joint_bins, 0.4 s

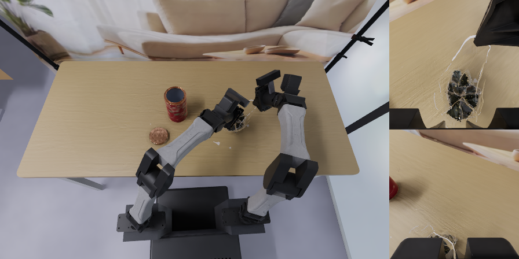R joints -18 103 93 -41 -33 -33, 449 -292 177, 67 36 -65, 46 -89 -1, 3. L joints -46 121 108 -30 0 0, 391 -173 136, 51 -52 -68, -71 -70 0, 31. Camera -6 5 905, 42 -3 -91, -5 -100 1

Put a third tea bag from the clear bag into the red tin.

128 127 127 129 128 128 4 132 145 126 178 161 136 106
